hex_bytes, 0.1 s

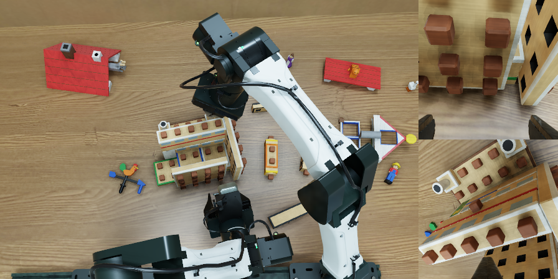R 4 702 316, -28 96 -1, 92 26 -31, 0. L 36 841 160, -18 51 84, 97 -4 24, 60. Camera 906, 0 94 34, 100 0 0

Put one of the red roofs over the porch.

8B78CD7BF82788D7D7FFF87B8447A57DD7F77CC561
